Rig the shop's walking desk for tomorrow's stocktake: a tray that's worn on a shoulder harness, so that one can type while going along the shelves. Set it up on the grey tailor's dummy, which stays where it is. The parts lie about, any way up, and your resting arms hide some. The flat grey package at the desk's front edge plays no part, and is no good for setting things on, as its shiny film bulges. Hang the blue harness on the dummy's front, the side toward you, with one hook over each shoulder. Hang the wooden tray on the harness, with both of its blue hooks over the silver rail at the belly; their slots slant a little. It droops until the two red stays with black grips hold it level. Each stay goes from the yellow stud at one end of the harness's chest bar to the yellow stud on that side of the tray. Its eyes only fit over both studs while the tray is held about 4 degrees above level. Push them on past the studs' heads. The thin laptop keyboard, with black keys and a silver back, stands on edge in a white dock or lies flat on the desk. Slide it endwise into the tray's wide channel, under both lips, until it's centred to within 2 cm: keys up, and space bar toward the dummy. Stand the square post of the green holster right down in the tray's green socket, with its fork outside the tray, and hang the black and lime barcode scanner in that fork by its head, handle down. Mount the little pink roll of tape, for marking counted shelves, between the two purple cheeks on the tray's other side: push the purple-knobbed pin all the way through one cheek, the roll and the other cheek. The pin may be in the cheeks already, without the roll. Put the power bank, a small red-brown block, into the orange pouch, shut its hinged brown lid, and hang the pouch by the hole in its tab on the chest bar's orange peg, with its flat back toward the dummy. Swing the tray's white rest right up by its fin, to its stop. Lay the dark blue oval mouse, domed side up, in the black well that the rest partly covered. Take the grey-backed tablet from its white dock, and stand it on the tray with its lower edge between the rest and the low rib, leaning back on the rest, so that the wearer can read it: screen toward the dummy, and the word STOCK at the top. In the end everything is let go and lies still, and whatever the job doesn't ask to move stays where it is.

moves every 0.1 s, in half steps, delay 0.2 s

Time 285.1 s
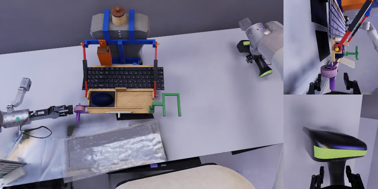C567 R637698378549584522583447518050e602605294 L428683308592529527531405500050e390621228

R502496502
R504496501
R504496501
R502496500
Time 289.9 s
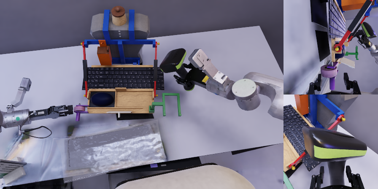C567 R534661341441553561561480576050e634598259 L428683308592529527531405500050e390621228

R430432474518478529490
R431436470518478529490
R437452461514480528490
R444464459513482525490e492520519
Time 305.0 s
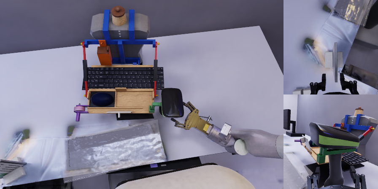C567 R532680307414483548551484585068e627625262 L360664249537589526555501417032e391581182

L494508482495504503500
L498504489
L497500495
Le503490505
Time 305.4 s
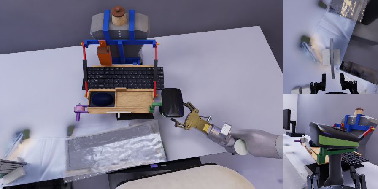C567 R532680307414483548551484585068e627625262 L360665247537590523553500415032e392579184

Le503490505
hold
hold
hold
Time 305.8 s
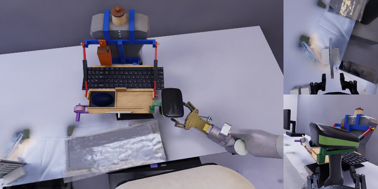C567 R532680307414483548551484585068e627625262 L360665246537590522552499415032e392578184

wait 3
L502506500
L503512503
L508520502
L510528502
L513538505e497498512
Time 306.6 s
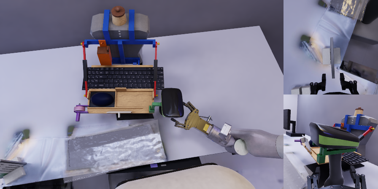C567 R532680307414483548551484585068e627625262 L359666247536590523552500415032e392578185

L517546506500498500500e497500514
L520544502
L518538502
L512524503498500498468
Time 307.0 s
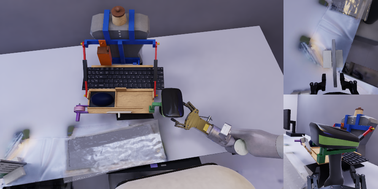C567 R532680307414483548551484585068e627625262 L361673249535590524553501415032e391579186

L506512499498500498468
L502504498498500500481
L502502498498500500494
L502502498498500500494
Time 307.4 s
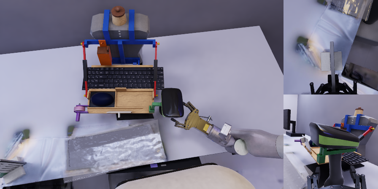C567 R532680307414483548551484585068e627625262 L363677249536590523553501415007e390580187

L502502498500500500494
L502486498
L502468498
L500458500
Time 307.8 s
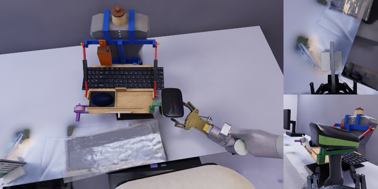C567 R532680307414483548551484585068e627625262 L363676249536590523553500415007e391579187

L500456502
L500474502
L500490502
hold
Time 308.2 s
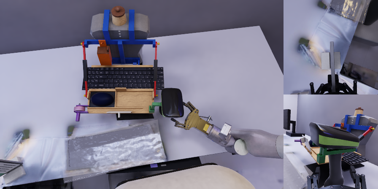C567 R532680307414483548551484585068e627625262 L363669249536590523553500415007e392576186

hold
L503500505502502500494
L504500511503506503494
L506500518507512506494
L511500525511514505494
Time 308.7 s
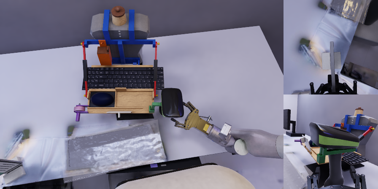C567 R532680307414483548551484585068e627625262 L363669249535591523552501415007e392576185

L518498537517520508494
L524496548522528511494
L531490556524530511494
L533488556524530511494
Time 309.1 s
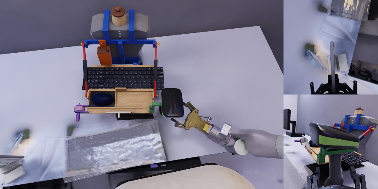C567 R532680307414483548551484585068e627625262 L365669255533590527540512409007e392576185

L537486555524530511494
L539482554525530510494
L542478552526530510494
L544478553526530510494e496524483
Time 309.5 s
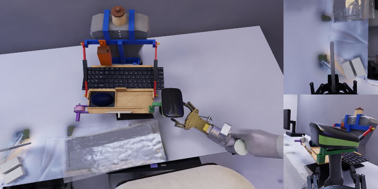C567 R532680307414483548551484585068e627625262 L371666266531588535518531407007e392577183

L548476550525530510494e496528483
L550472552527530508494
L552470544527530508494
L555472541526530510494
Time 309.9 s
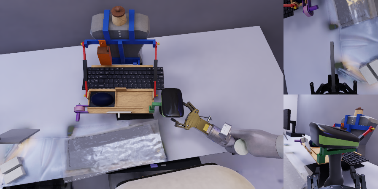C567 R532680307414483548551484585068e627625262 L380662276533584544494548412007e392581181

L557472537525530510494
L560470536525530508494
L561472532525530508494
L563474528525530508494
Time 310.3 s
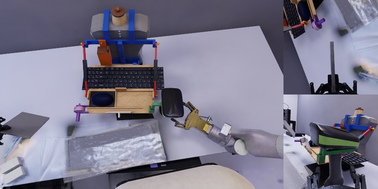C567 R532680307414483548551484585068e627625262 L390656283537578551472561426007e392583179

L566474525527530508494
L567476521527530506494
L566482519525530506494
L564486516525530506494
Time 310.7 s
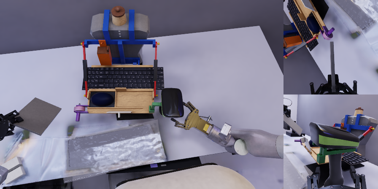C567 R532680307414483548551484585068e627625262 L402651289543571556453571447007e391586178

L562488516527528506494
L558494517529526506494
L551498517531524507494
L547502519532524505494
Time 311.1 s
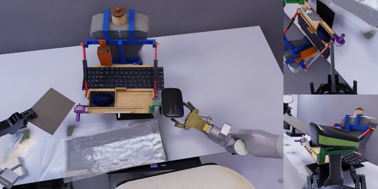C567 R532680307414483548551484585068e627625262 L414649292551563559440575472007e391589178

L543504520529524506494
L538506521529524508494
L536504520531522509494
L533506519531522509494
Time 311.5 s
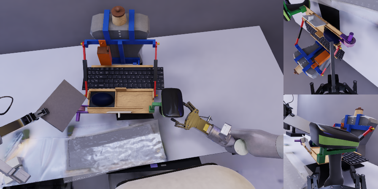C567 R532680307414483548551484585068e627625262 L422650296558552562432574501007e389593179

L533506518531524509494
L533506518528524510494
L533506516528522510494
L536504514528524510494
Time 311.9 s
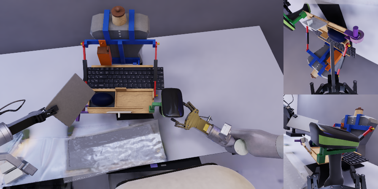C567 R532680307414483548551484585068e627625262 L428651299565543563429564529007e388597183

L536504512526524512494
L536502514528524512494
L537502510528524512494
L537502508526526512494
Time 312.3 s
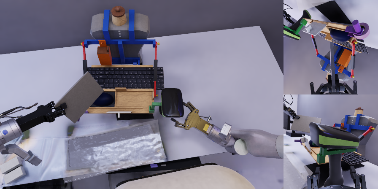C567 R532680307414483548551484585068e627625262 L435652302571537559430548553007e386601188

L539500509526526512494
L539498511528526510494
L539498507528526510494
L538500504528526512494
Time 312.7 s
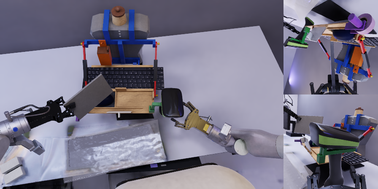C567 R532680307414483548551484585068e627625262 L442653303578534552438529573007e385606194

L538498502528526512494
L538498504526526510494
L538500502526528510494
L539502500528528512494
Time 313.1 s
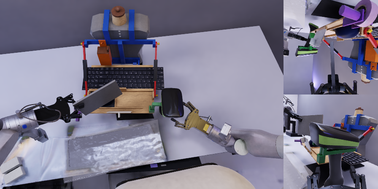C567 R532680307414483548551484585068e627625262 L449654304584532543452508587007e385611200

L537502498526528512494
L536502496526528510494
L523498499515516505494
L519500498511514505494
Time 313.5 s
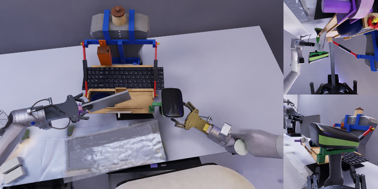C567 R532680307414483548551484585068e627625262 L456656303589534531472486595007e385615206

L519504496517518508494
L523502497517518506494
L515498499510510502494
L513498499508510502494
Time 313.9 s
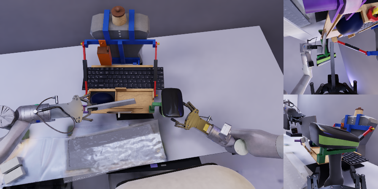C567 R532680307414483548551484585068e627625262 L460657301590536524484475596007e386617210

L513502497509512504494
L515502497511514505494
L515502495511514505494
L513500499509510504494
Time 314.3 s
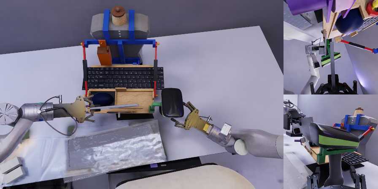C567 R532680307414483548551484585068e627625262 L462658301591537519493469595007e386619212

L508498500506506501494
L504496501
L504498501
L504496501
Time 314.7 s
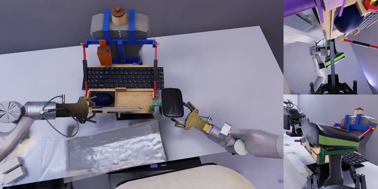C567 R532680307414483548551484585068e627625262 L463658300591538516499464593007e387620214

L504496501
L504496501
L504496501
L504496501
L502498500
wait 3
L500502502
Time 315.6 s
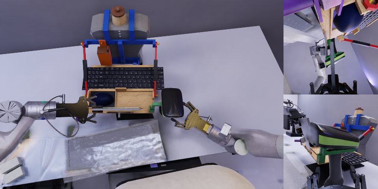C567 R532680307414483548551484585068e627625262 L464658300591538515499464593007e387620214

L500506502
L500512500500500502494
L500518498
L500514498
L498516500500498502494
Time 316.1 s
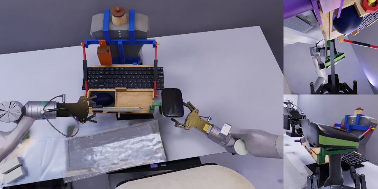C567 R532680307414483548551484585068e627625262 L463659300591539516500463593007e387620214

L498518502e497490503
L498516498e497488505
L496514501
L497514505
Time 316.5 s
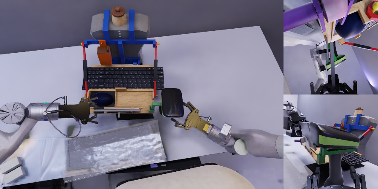C567 R532680307414483548551484585068e627625262 L464662300591539516499463593007e387620215

L499514504
L502514502
L500518502
L500516502
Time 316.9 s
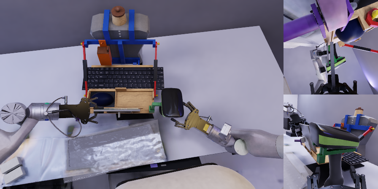C567 R532680307414483548551484585068e627625262 L463664301590539516499463593007e387620216

L500516502
L501516504e500492510
L502516502e499490512
L500508502
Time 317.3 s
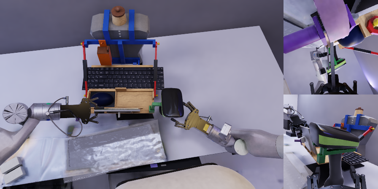C567 R532680307414483548551484585068e627625262 L463667302591539516499463593007e387620217

L498504500
L500500500
hold
hold
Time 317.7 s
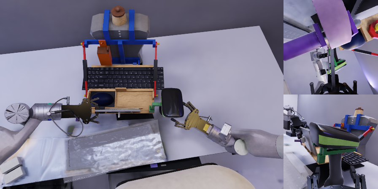C567 R532680307414483548551484585068e627625262 L463668302591539516499463593007e387619218

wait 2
R527498498 L500500500500500500518
R552498497 L500500500500500500518
R566502498 L492498498500500500514
R548502498 L484496497
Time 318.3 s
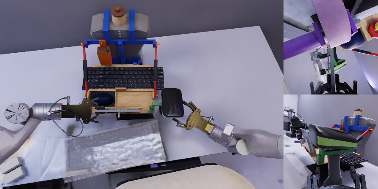C567 R536679307414482548551485585068e628624260 L463668302591539516499463593015e387619218

R548508496 L484500497
R531516488e511518439 L476496497
R519516488494504499500 L467490493
R504508493 L452484494
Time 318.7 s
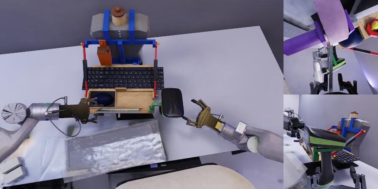C567 R544678308414482547550483585068e632625249 L462667302591539516499463593023e387618217

L450482493
L454486496e494478490
L472494498e497482497
L476498497
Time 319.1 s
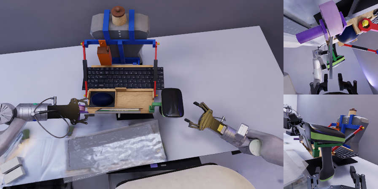C567 R546680306414483549551484585068e633625246 L454663300591538516499463593023e386616215

Re499508487 L477494493
Re499508485 L475496494
L478496497
L482496498
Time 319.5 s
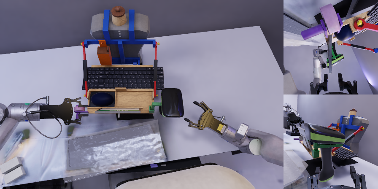C567 R545679307414483548551484585068e633625245 L449661300591539516499463593023e385614214

L484496497
L482498496
L482498498
L488498499
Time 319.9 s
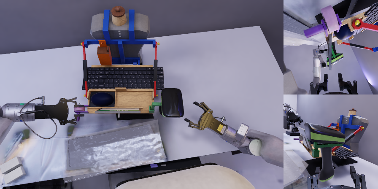C567 R545679307414483549551484585068e633626244 L446660299591539516499463593023e385613213

Re499508487 L494500499
Re499508487 L497502497e500490502
L497502497e500490502
L497504497
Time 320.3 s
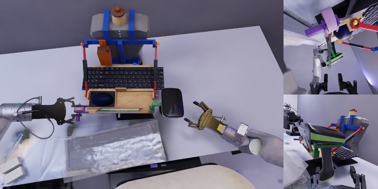C567 R545679307414483548551484585068e633626243 L445659299591539516499463593023e385613213

L498504500
L498504498
L498504498
L498504498
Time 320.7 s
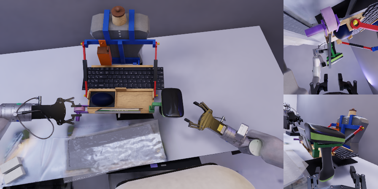C567 R545679307414483549551484585068e633627242 L444659299591539516499463593023e385612213

L497504497
L497504497
L498504500
L498504500
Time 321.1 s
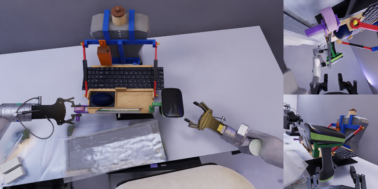C567 R545679307414483549551484585068e633627242 L444659299591539516499463593023e385612213

L498504498
hold
hold
hold
